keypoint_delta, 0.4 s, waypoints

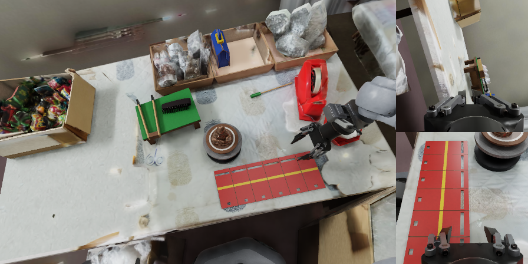R 214 800 294, -49 87 -8, -17 0 99, 60. L -292 794 -32, -5 10 99, 18 -98 11, 12. Camera 851, -13 89 43, 99 14 0

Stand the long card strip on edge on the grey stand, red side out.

R500500500500499500500499500 L527568485452479492464471499
